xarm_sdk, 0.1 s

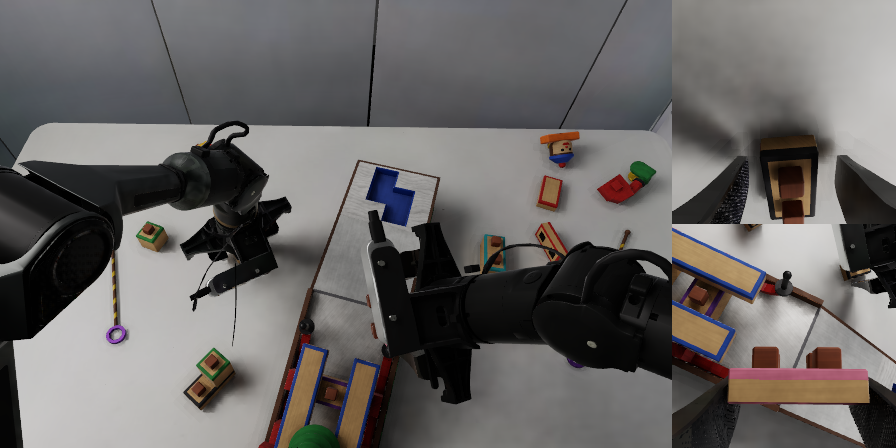R 192 -56 189, 35 48 -80, 87 16 47, 63. L 384 159 23, 21 14 -97, -54 84 0, 49. Camera -35 5 665, 58 1 -81, 1 -100 0
right.set_servo_cartesian([192.4, -55.8, 188.5, 149.7, -21.2, 112.3])
right.set_gripper_position(571)
left.set_servo_cartesian([383.7, 159.4, 22.5, -180.0, 14.5, -147.0])
left.set_gripper_position(448)

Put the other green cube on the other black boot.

right.set_servo_cartesian([192.3, -55.8, 188.4, 149.7, -21.2, 112.3])
right.set_gripper_position(449)
left.set_servo_cartesian([379.5, 171.0, 58.3, -176.5, 12.4, -134.0])
left.set_gripper_position(452)
